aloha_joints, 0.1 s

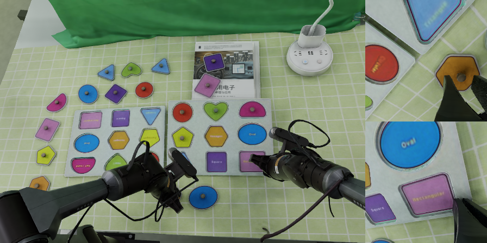R joints 38 89 -35 -3 23 58, 228 -131 22, 25 17 -95, -29 -93 -24, 5. L joints -48 86 -37 4 47 -2, 151 142 34, 1 0 -100, -74 -67 0, 31. Camera 1 -5 837, 41 13 -90, 6 -99 -12
[-0.832, 1.496, -0.653, 0.063, 0.819, -0.035, 0.31, 0.657, 1.560, -0.619, -0.056, 0.399, 1.017, 0.05]

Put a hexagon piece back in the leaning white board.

[-0.836, 1.504, -0.652, 0.062, 0.822, -0.035, 0.32, 0.655, 1.580, -0.609, -0.047, 0.401, 1.018, 0.04]
